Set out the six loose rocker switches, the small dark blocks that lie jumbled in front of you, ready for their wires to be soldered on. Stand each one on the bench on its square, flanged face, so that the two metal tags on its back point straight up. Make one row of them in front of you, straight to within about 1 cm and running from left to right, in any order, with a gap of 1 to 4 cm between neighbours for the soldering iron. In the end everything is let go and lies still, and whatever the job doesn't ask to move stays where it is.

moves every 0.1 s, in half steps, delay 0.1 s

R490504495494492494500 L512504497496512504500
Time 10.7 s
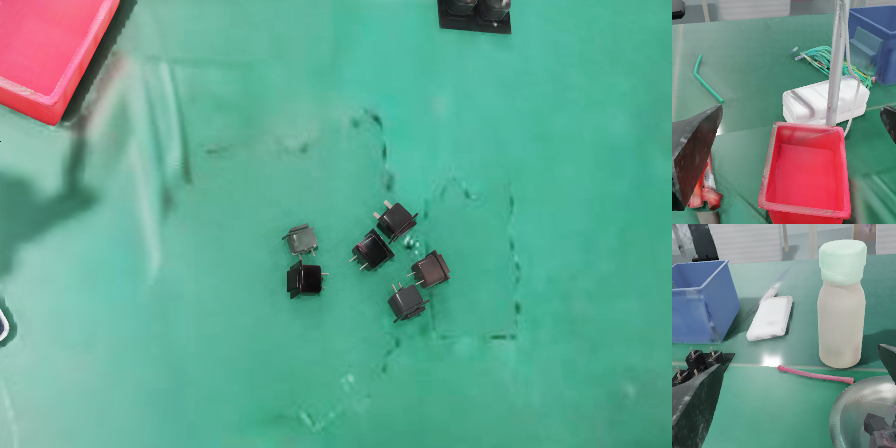C568 R633626331472529592596500529089e650634176 L468622320523526594597499477088e462634165

R479508491489482487500 L523510491489522509500
R453514479483470479500e602418508 L543524483485532515500e408422498
R432522470481464475500e617396513 L568534474485542515500e398404500
R412532461480460471500 L586548467483546515500
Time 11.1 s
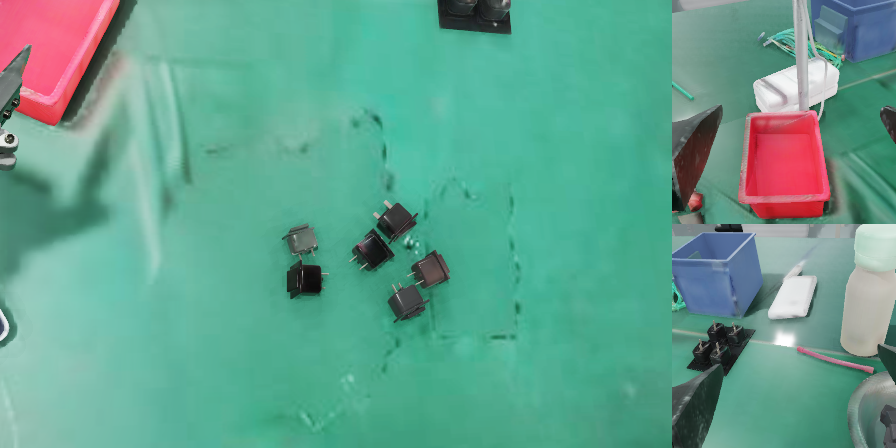C568 R626628328463539584590494543089e662626178 L477624318538534586591504459088e451626166

R402536456479458475500 L588550465483546515500
R397536456483456477500e591402560 L596550464485548513500e419424545
R395538454483454479500e591390578 L598550464487548513500e416418561
R393544449481452479500 L601558460487550511500
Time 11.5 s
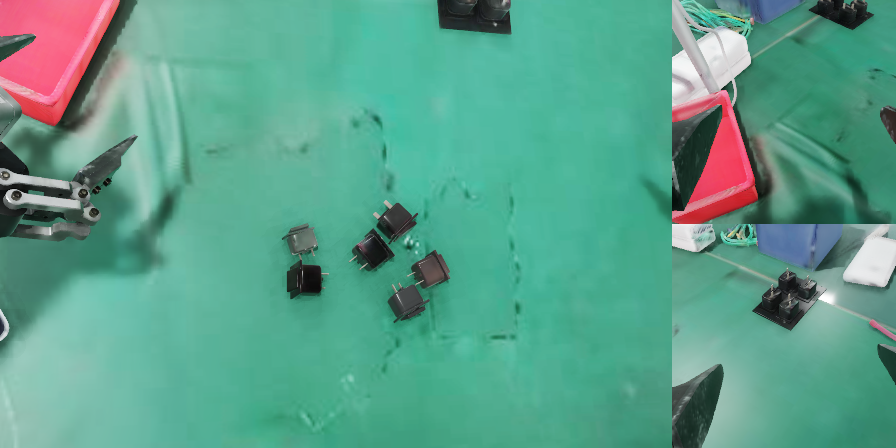C568 R607635319449556565573487568089e680608187 L496633311559547566572507430088e434609174

R393542449483452481500 L601556460487552509500
R393540451485452483500 L594556464490550507500
R397542454487450485500e544362661 L592556464492550506500
R402544456487450487500e521332682 L582560465490550505500
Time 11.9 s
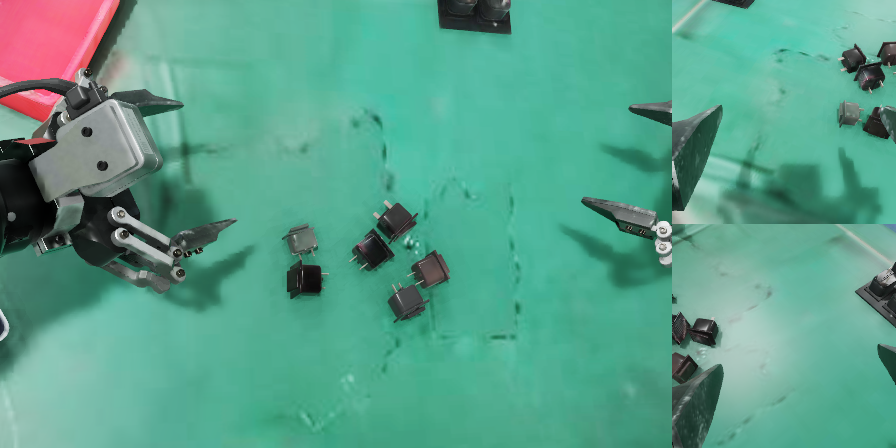C568 R586642309438568539545489589089e692588212 L517643303575554538542505409088e420595193

R409552452487450487500 L582564465492556504500e532644600
R415556455487448489500 L573554478494552500500e540648595
R424556459487450491500e420370690 L555538493496540498500e537602586
R451546475488460493500e425406642 L518516507498516500500
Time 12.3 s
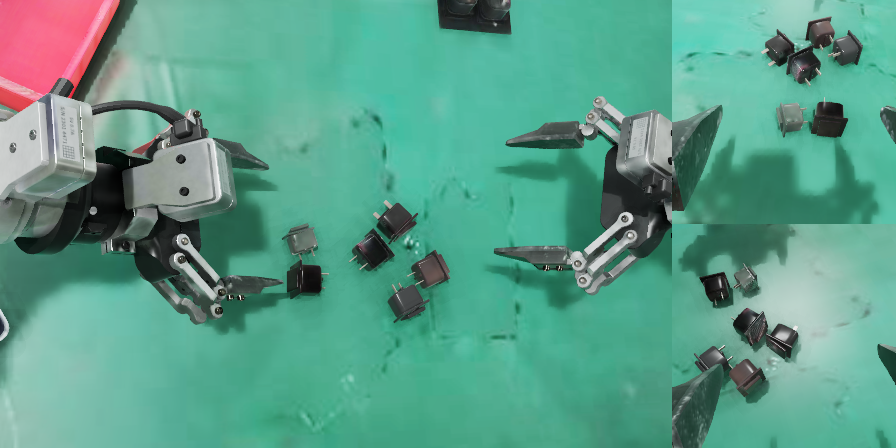C568 R567650299433573510511496599089e690561246 L530654296582556509511500401088e422608209

R483540489494470492500 L502504508
R494522500496486498500
R498508500
hold
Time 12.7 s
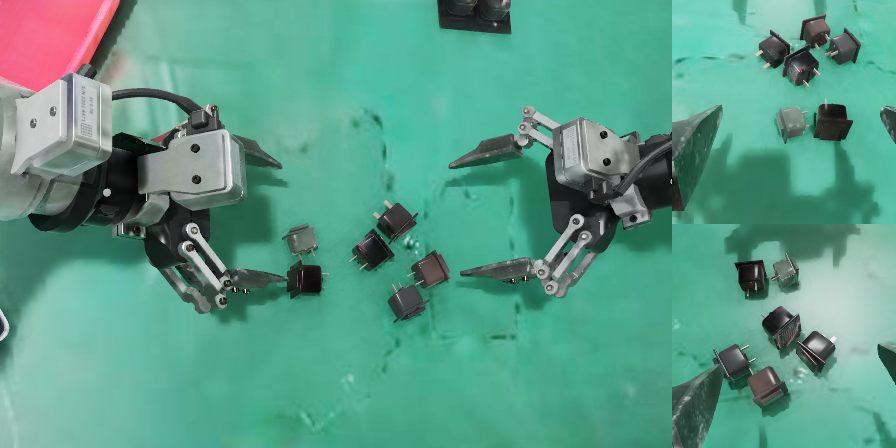C568 R563656297435576496493500600089e681551264 L531656297582556506507500400088e424613214

hold
hold
R516496501499500510500 L508502496500486504489
R534490502499500518500 L514504493498472508489
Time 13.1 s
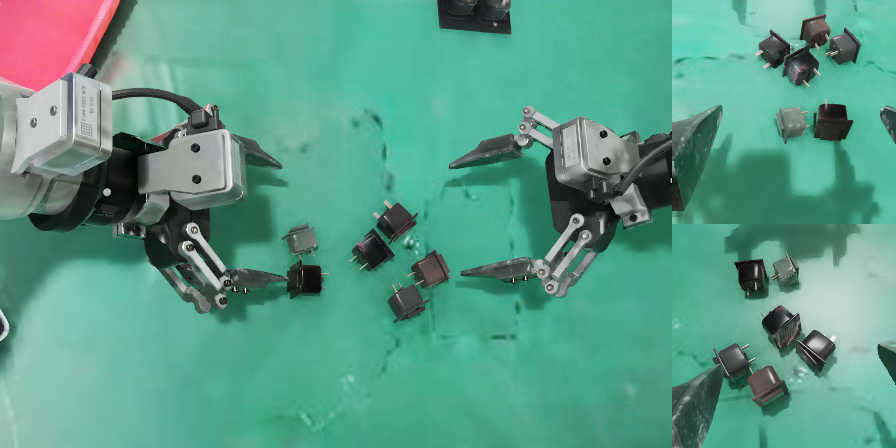C568 R563656297434575495493500600089e682552262 L531656298582557508509500400087e424612213

R562490508499502524500 L536508472496458508478
R575484511498502528500 L550514467498446508484
R567490514496506526500 L565524454498446506475
R551494515499506522500 L573526456498446502482e545568445
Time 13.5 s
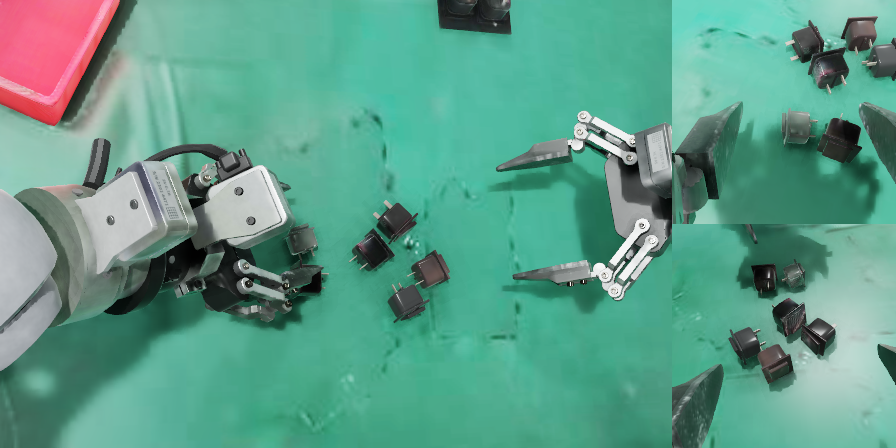C568 R574653297421562493491500600089e689559250 L536660297570563534544501410064e424611203

R526498506499502510500 L562530468498462498483e544564469
R512504503 L552534475496478496491
L523524491498490500500
L511510491e502504502
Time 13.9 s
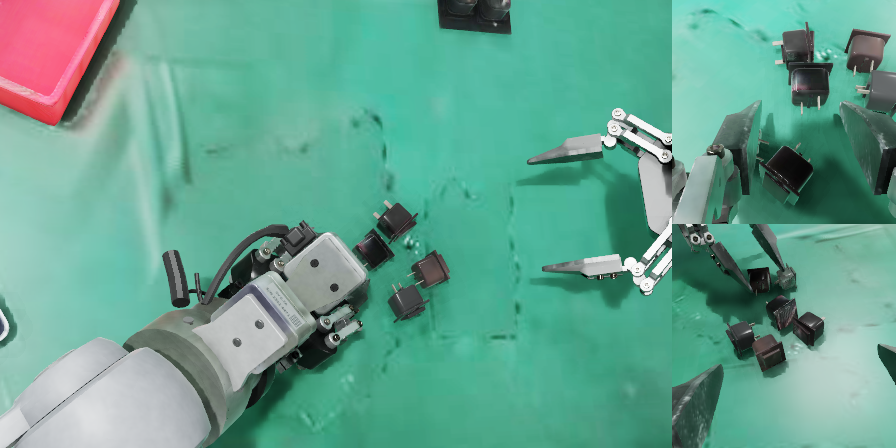C568 R578652298417556494493500600089e692563244 L546666293559563551565501424046e432623196

hold
hold
hold
hold
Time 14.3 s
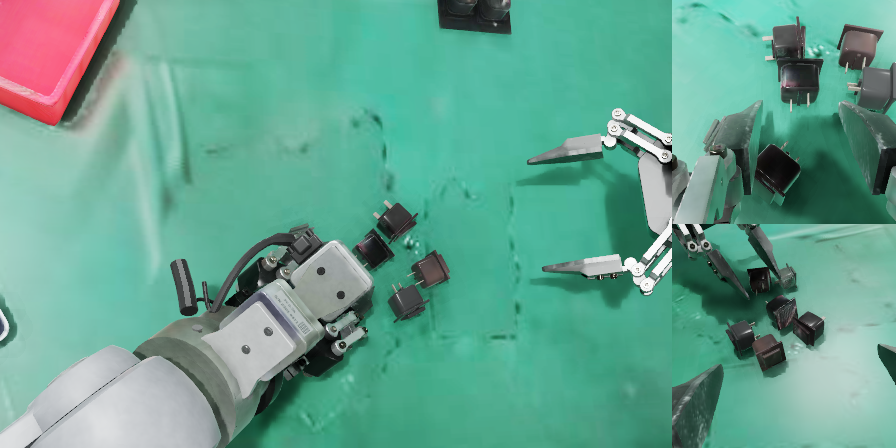C568 R578652298417556494493500600089e692563244 L546666293559564550565500424045e432623197

L509508509
L521518517
L523522519e501512552
L521522517e499508550
L513518513
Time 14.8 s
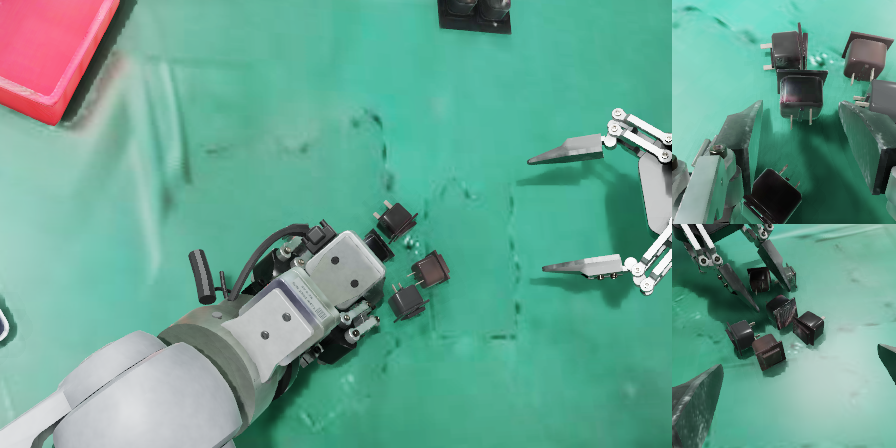C568 R578652298417556494493500600089e692563244 L550669296559563551565500424045e433626203

L511512509
L506506504500500502485
L502504502500500502485e484482529
L500500502502500500460e478474535
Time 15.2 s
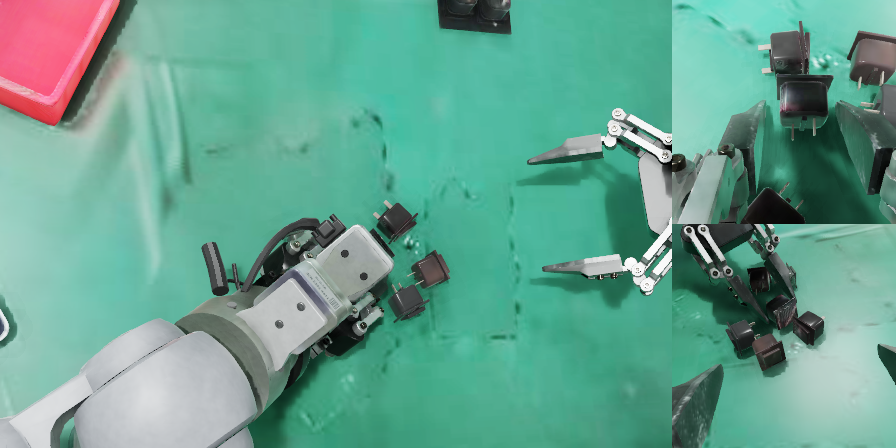C568 R578652298417556494493500600089e692563244 L552671297558564550565500424037e433627207

L498500502502500502467
L500486498500500500474
L502468498500500500474e486482525
L504458502513518513474e473458554
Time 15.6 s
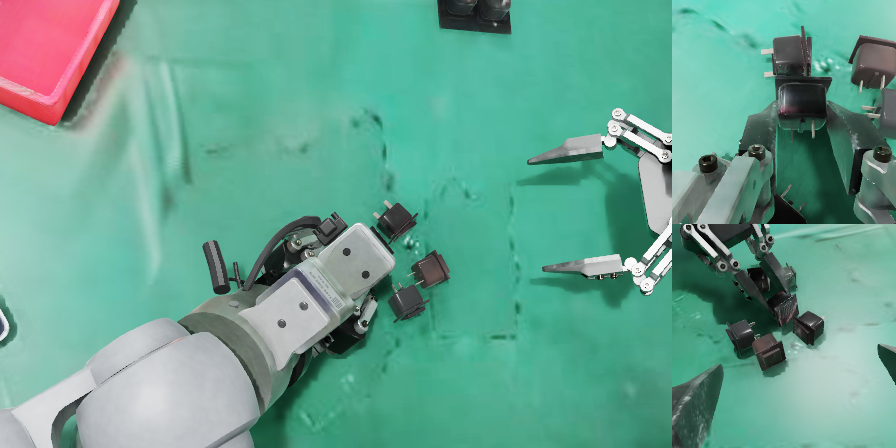C568 R578652298417556494493500600089e692563244 L552670297558564551565501424027e430623212

L504454506526538526490
L505462510534550530490
L507472514538554534490
L507482516538554534490
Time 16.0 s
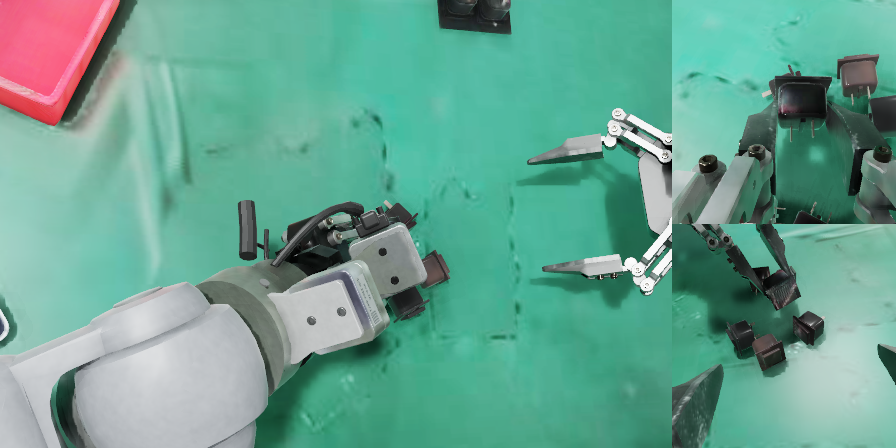C568 R578652298417556494493500600089e692563244 L553662298560565546539526412027e426614224

L509486519538554532490
L507490520538556530490
L509490521538556528490
L509494523540556529490
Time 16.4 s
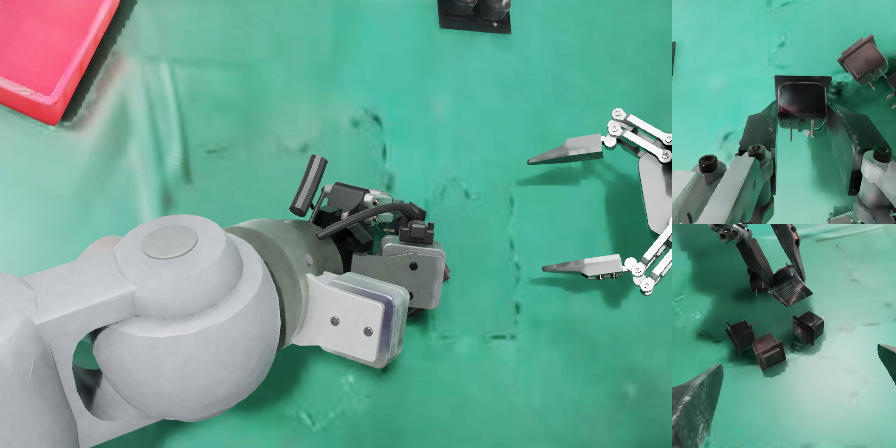C568 R578652298417556494493500600089e692563244 L556659301563567540494555417027e424606237

L511494521540556527490
L509498521538556526490
L509498523539556524490
L509498523541556523490
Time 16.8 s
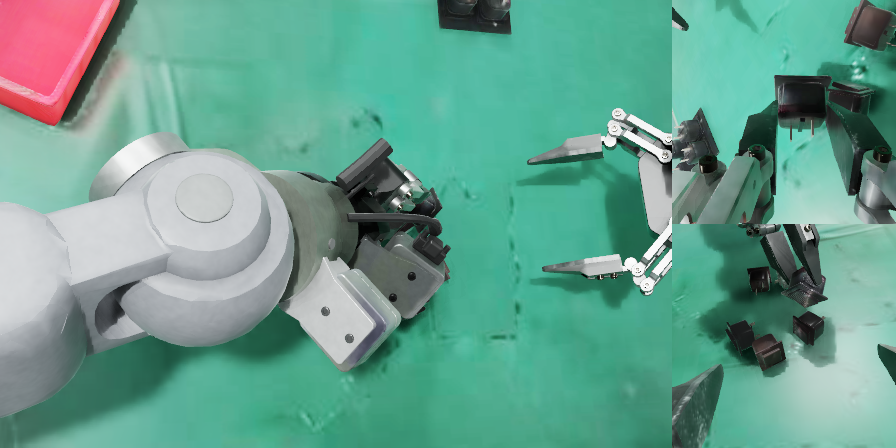C568 R578652298417556494493500600089e692563244 L559658304565569533452570447027e426601246

L509502523541556523490
L511504521541558521490
L511504521541558519490
L509506521539558518490e513498525
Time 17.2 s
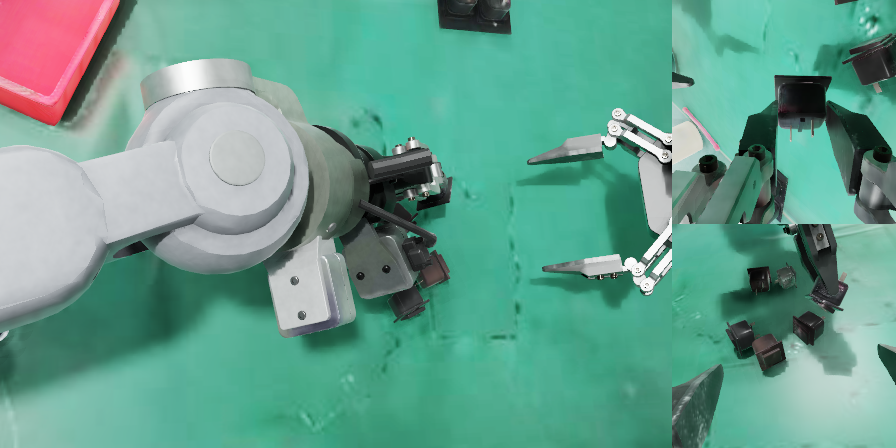C568 R578652298417556494493500600089e692563244 L562658308567570527428570496027e428599253

L509506519539558516490e514500527
L509504521539558514490
L507508518539560514490
L509510519539560512490
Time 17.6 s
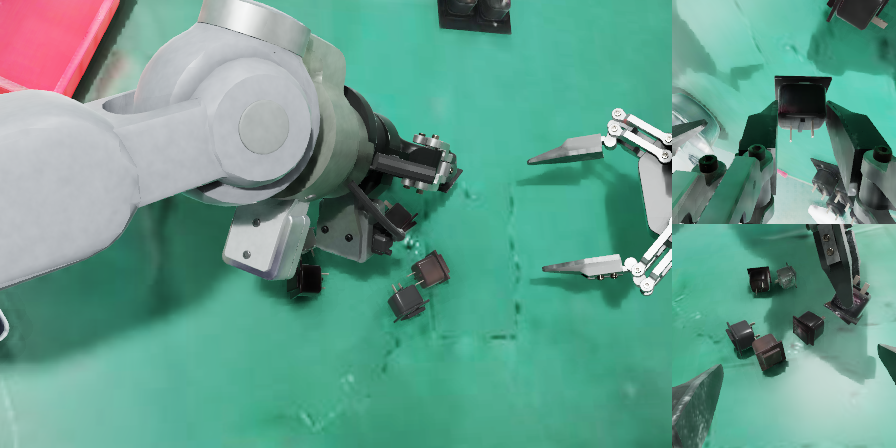C568 R578652298417556494493500600089e692563244 L565659312568570520431554548027e431598258

L507514516539558512490e514462539
L505518514539558512490e515446543
L501520516539558512490
L499524516537558510490
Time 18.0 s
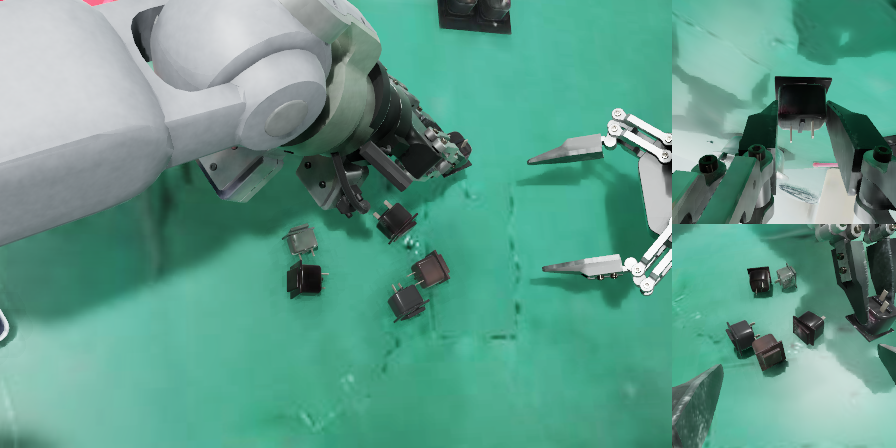C568 R578652298417556494493500600089e692563244 L568660316570570512458526587027e435592266

L499526516540558508490
L495534514528542506490e520460533
L492538507516526505490e517472525
L486528503506510506490
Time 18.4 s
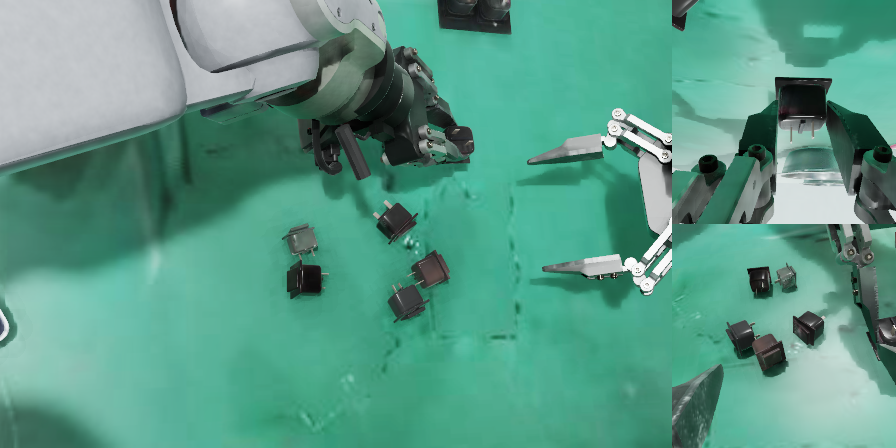C568 R578652298417556494493500600089e692563244 L570665319571570506491501600027e439586273

L488514499
L490506497
L490504495
L490504495
L490504495
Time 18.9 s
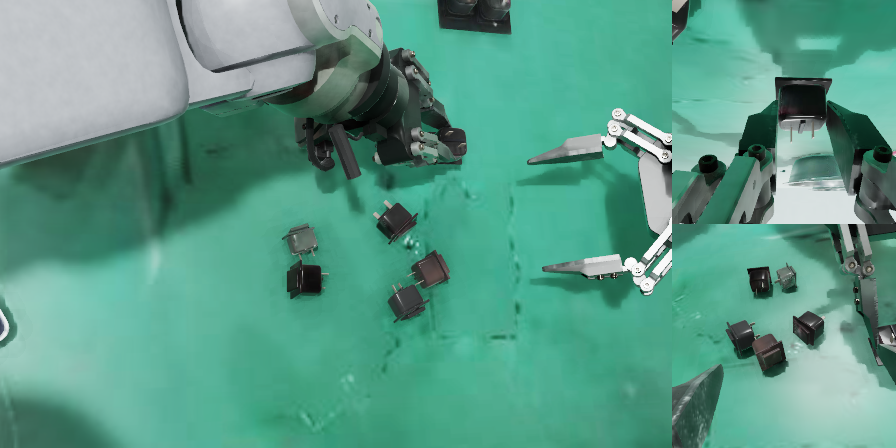C568 R578652298417556494493500600089e692563244 L570667320570571505494499600027e440585274

L492504498
L496502498
hold
hold
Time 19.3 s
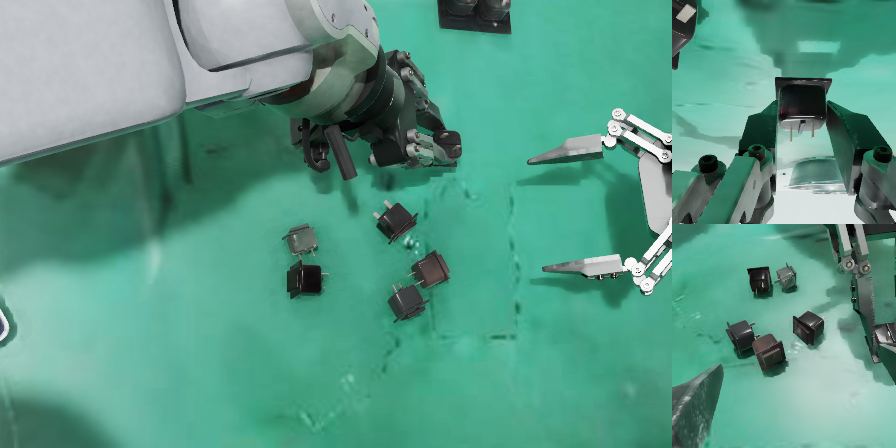C568 R578652298417556494493500600089e692563244 L569667319569572505494500600027e440585274

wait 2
L498512502
L498522502
L498526500
L502524498
L502516500
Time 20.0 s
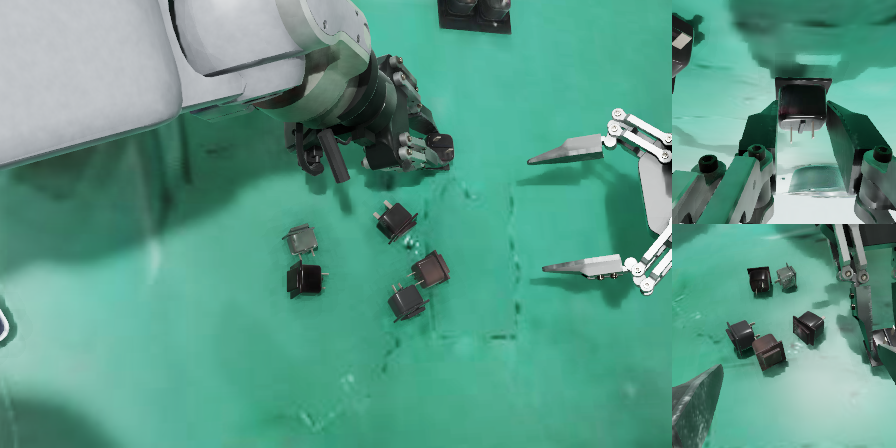C568 R578652298417556494493500600089e692563244 L568671319569572505493500600027e440586274

L502510500
L502504500500500500517
L502502500500500500517
L502490498500500500515
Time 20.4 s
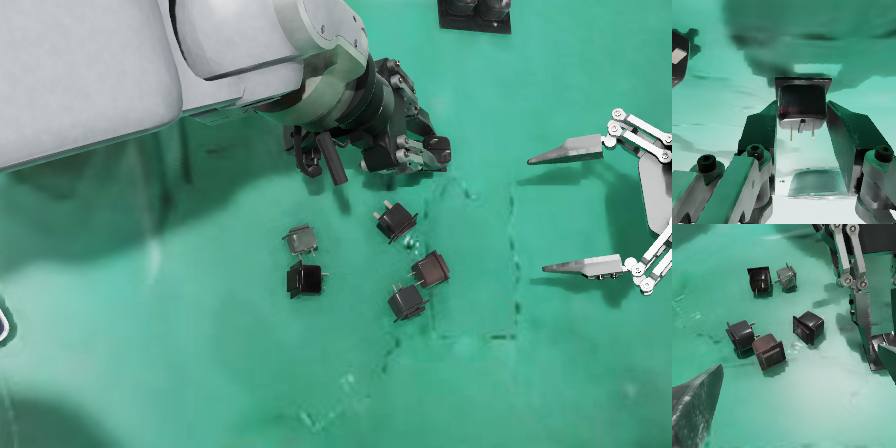C568 R578652298417556494493500600089e692563244 L568672320569572505493500600032e441586275

L502476498500500500506
L498452498502512504500
L494438496506524508500
L480446493509540515500
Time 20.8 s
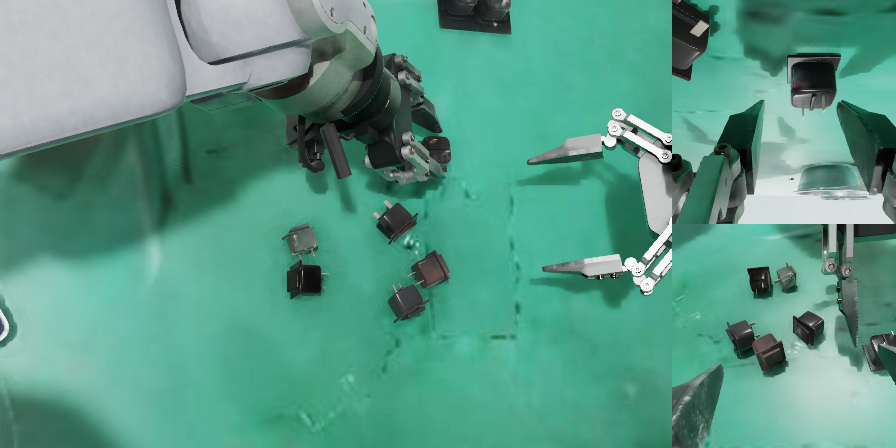C568 R578652298417556494493500600089e692563244 L568667318568573500499500600043e441582275

L467462480509552519500
L459480479509556519500
L457490477507558516500
L458508471503558514500
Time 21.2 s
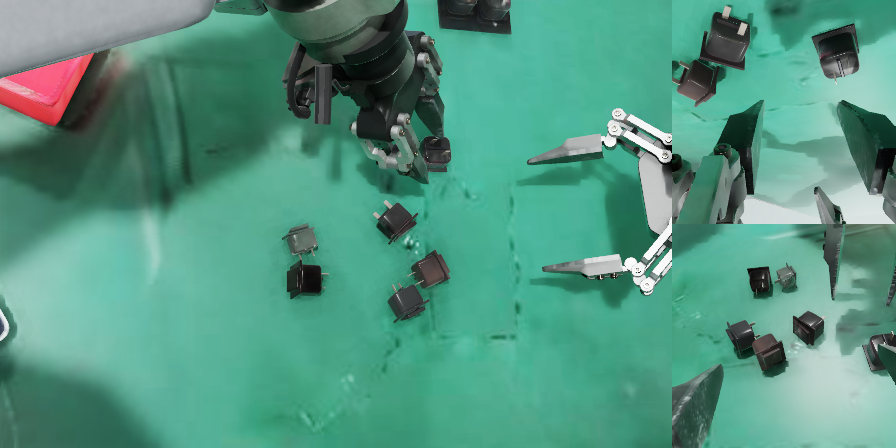C568 R578652298417556494493500600089e692563244 L561660312555581481537497593043e446571281

L462516472501558512500
L475530478500544508500
L489536487500528506500
L494526492498512504500
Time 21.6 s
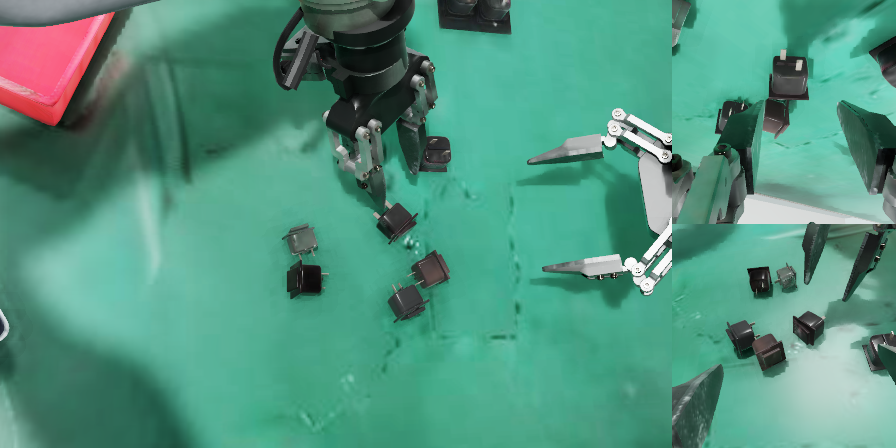C568 R578652298417556494493500600089e692563244 L554664306539585464568500573043e454568286

L498510496
hold
hold
hold
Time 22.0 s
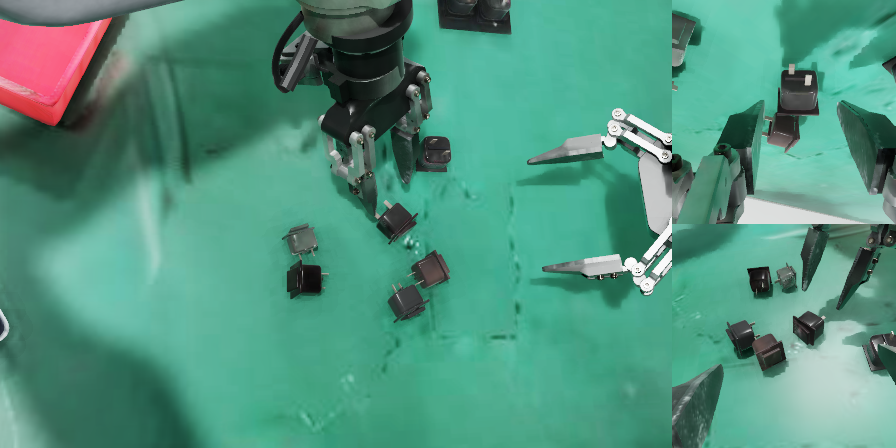C568 R578652298417556494493500600089e692563244 L554666306537585462570501571043e456569288

L506514492
L513528487
L513534483
L513532483
L511524489
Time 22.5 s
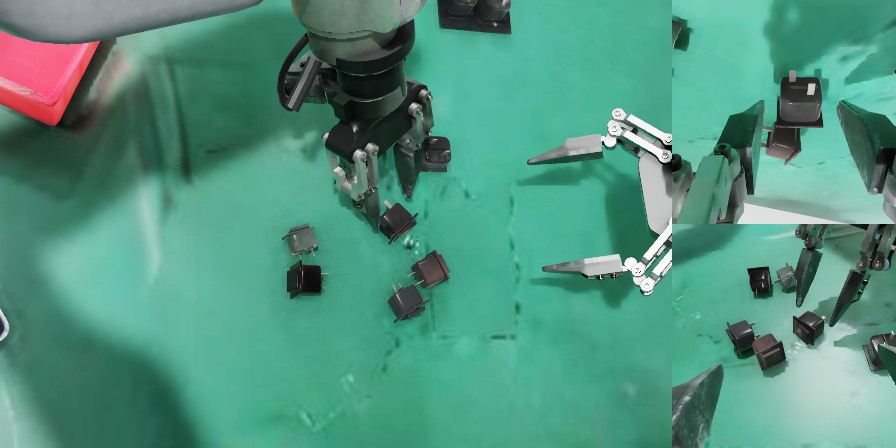C568 R578652298417556494493500600089e692563244 L556670304537585462570501571043e457571289

L507516490
L502508496502500500486e506490502
L502504498502500500486e506486502
L500500500500502500461
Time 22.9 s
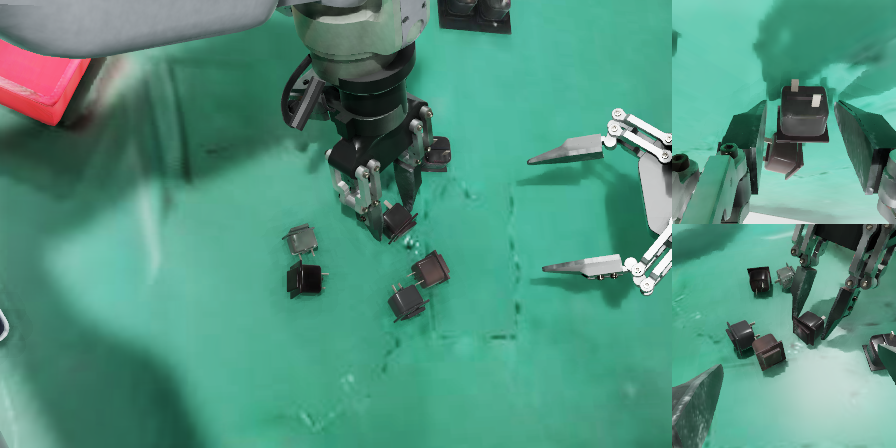C568 R578652298417556494493500600089e692563244 L557674302537585462570501571036e458572289

L500498502500500500468
L500484502500500500475
L500468502500500500475
L502458504494476504475
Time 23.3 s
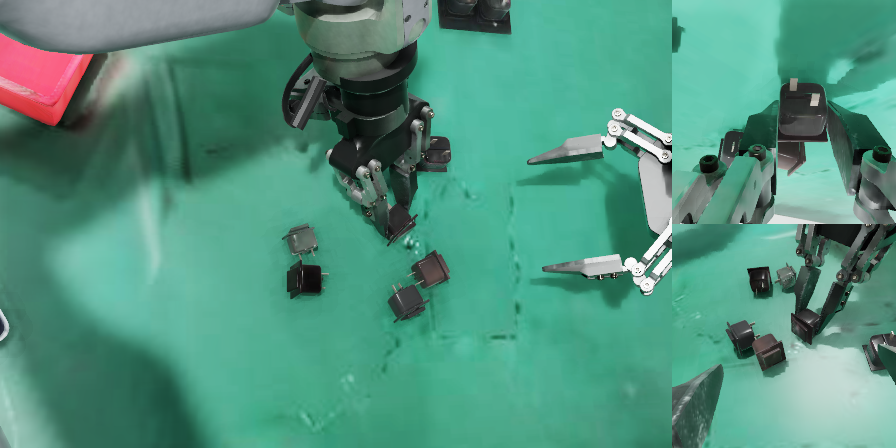C568 R578652298417556494493500600089e692563244 L557672302537585462570501571027e458570289

L502456506485454509490
L498466506479442511490
L502472508477436511490
L500480508473434510490
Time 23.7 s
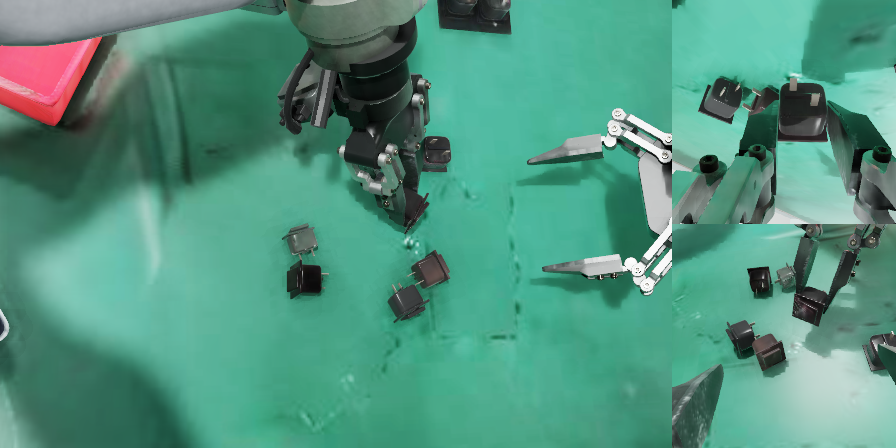C568 R578652298417556494493500600089e692563244 L557664303544583466541515590027e453568285

L502482506471436510490
L500488506469436508490
L500488508468436506490e471504476
L500492508466438506490e481484483
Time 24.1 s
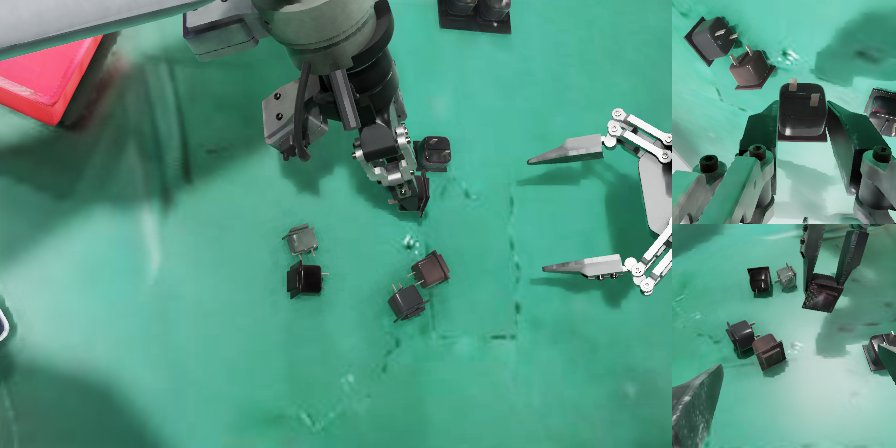C568 R578652298417556494493500600089e692563244 L558661305554579471494538592027e446570280

L493496512465440508490
L491496511463440508490
L489498511463440508490e498448492
L489502513461440508490
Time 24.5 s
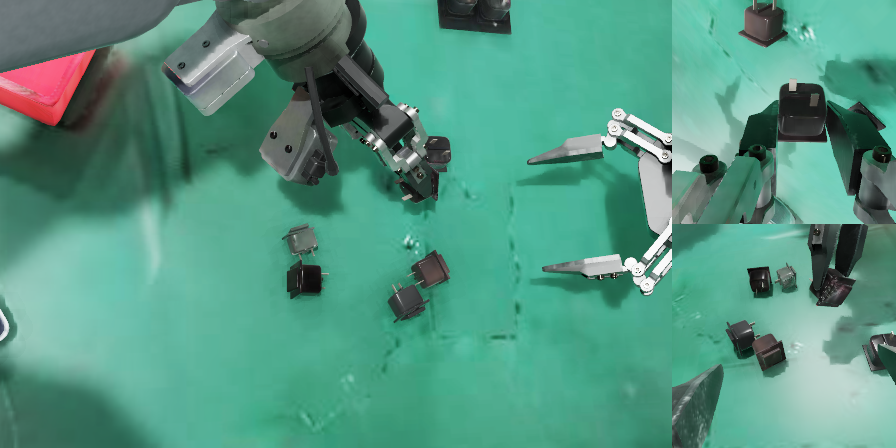C568 R578652298417556494493500600089e692563244 L559659307563574477454560566027e443565278

L491502513460442506490
L493502512458444501490
L495500514458444501490e504464496
L491504513456444501490e506464498
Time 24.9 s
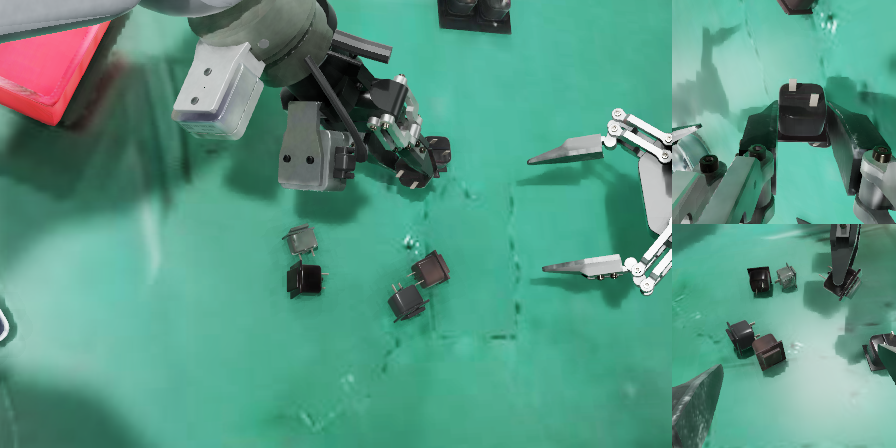C568 R578652298417556494493500600089e692563244 L559658310571569483434573520027e442560276

L489506513456446501490
L491508511452446499490
L493506512450448497490
L493508514450450495490
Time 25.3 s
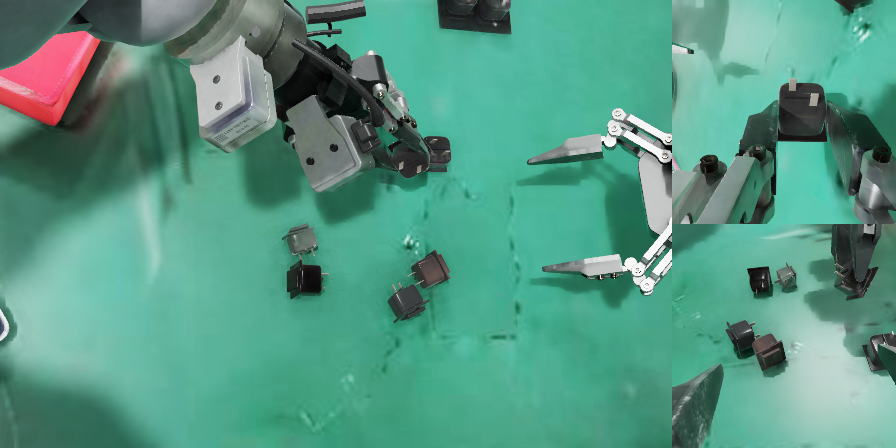C568 R578652298417556494493500600089e692563244 L558658313577563490438571467027e442556275

L491510515450450495490e481524487
L491512515448450495490e475536482
L495510512446452491490
L497510512447454489490
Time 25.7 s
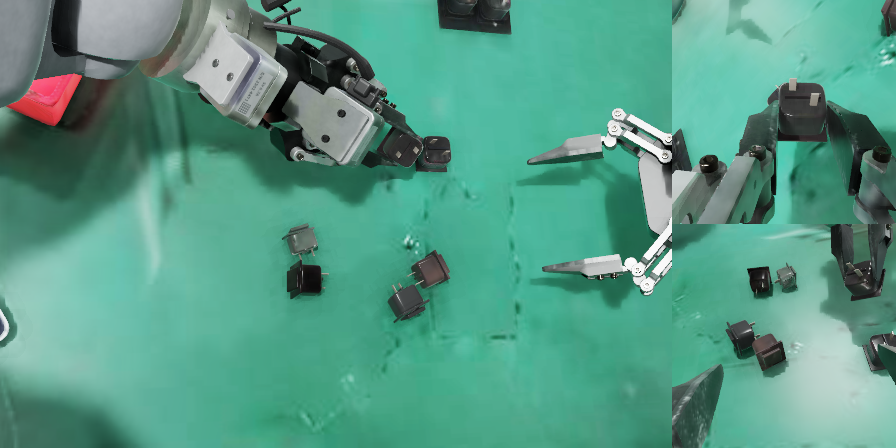C568 R578652298417556494493500600089e692563244 L557659316583556497462552423027e439560273

L495516512445454489490
L493522510443456488490e481548487
L493524510443458488490e479554483
L497526510459470489490
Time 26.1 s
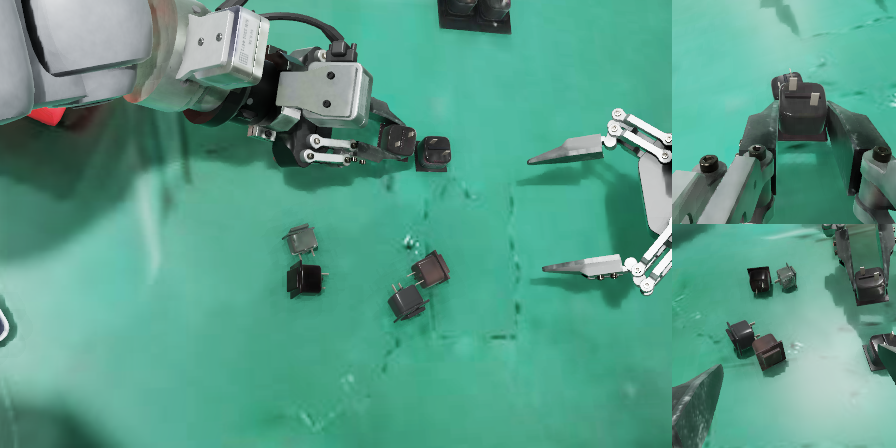C568 R578652298417556494493500600089e692563244 L557662319587549503495516401027e437566271

L500530506474482492490
L498520504488492497490
L498508502
hold
